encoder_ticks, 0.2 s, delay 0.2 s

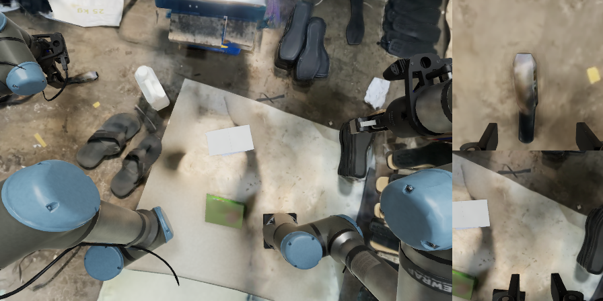R joints -77 -74 -85 -113 91 6, 366 -351 456, -1 -1 -100, 13 -99 1, 33. L joints -61 -115 -95 -59 91 105, 606 494 104, 0 0 -100, -97 -25 0, 77. Camera 293 10 949, 4 -10 -99, -1 -100 10
1177,1204,1082,768,3080,2119,33,1357,741,968,1374,3083,3239,77

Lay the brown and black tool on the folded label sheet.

1177,1204,1082,768,3080,2118,33,1343,711,962,1412,3088,3219,77
